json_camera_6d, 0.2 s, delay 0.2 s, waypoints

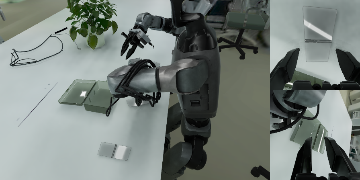R -43 -143 729, -47 88 -10, -70 -44 -56, 21. L 4 39 783, 2 76 65, 28 62 -74, 68. Camera 563, 0 -76 -65
{"right": {"position": [-0.043, -0.143, 0.729], "rotation": [0.534, 0.195, -0.823, -0.702, -0.440, -0.560], "gripper": 0.021}, "left": {"position": [0.004, 0.039, 0.783], "rotation": [0.959, -0.195, 0.204, 0.282, 0.616, -0.735], "gripper": 0.068}}

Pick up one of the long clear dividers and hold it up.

{"right": {"position": [-0.042, -0.142, 0.728], "rotation": [0.534, 0.195, -0.823, -0.703, -0.438, -0.560], "gripper": 0.020}, "left": {"position": [0.005, 0.047, 0.789], "rotation": [0.964, -0.184, 0.194, 0.267, 0.619, -0.738], "gripper": 0.068}}
